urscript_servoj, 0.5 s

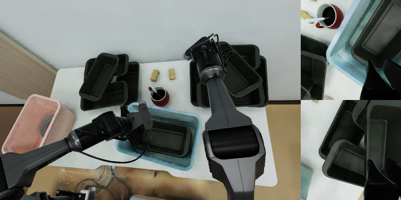R joints 8 126 -107 -16 58 -20, 514 -266 236, 29 -15 -94, 51 -81 29, 23. L joints -47 111 -77 13 49 14, 301 19 225, 24 -4 -97, -91 -35 -21, 23. Camera 145 -218 880, 35 27 -90, 7 -96 -26
servoj([0.1440, 2.2036, -1.8605, -0.2780, 1.0120, -0.3440]) # right
rq_move(198) # right
servoj([-0.8210, 1.9316, -1.3465, 0.2322, 0.8638, 0.2459]) # left
rq_move(197) # left

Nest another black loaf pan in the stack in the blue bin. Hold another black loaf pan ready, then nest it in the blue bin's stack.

servoj([-0.6552, 1.9576, -1.4335, 0.2854, 0.9124, 0.1343]) # left
rq_move(195) # left
